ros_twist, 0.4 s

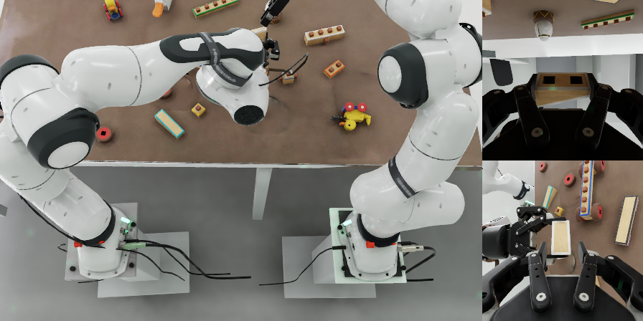R 509 -81 221, -47 57 -67, 79 -6 -61, 49. L 485 -52 185, 93 -5 -36, 6 100 3, 64. Camera -275 -21 1153, 36 0 -93, 1 -100 0

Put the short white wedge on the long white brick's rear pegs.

right_twist: {linear: {x: 0.000, y: 0.000, z: 0.000}, angular: {x: 0.00, y: 0.00, z: 0.00}}
right_gripper: {position: 0.050}
left_twist: {linear: {x: -0.001, y: 0.000, z: 0.000}, angular: {x: 0.01, y: 0.01, z: 0.00}}
left_gripper: {position: 0.024}
